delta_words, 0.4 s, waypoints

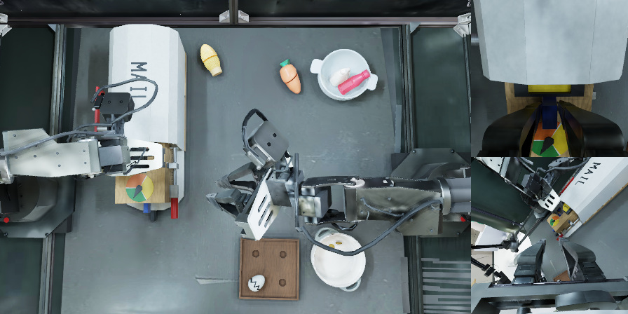R -26 572 8, -84 53 8, 44 60 67, 26. L -196 713 71, 5 99 10, 100 -5 2, 16. Camera 851, 1 99 11, 100 -1 0

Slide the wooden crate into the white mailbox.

R right 0 tipaway 0 open 1 L right 3 away 1 tipright 1 open 23
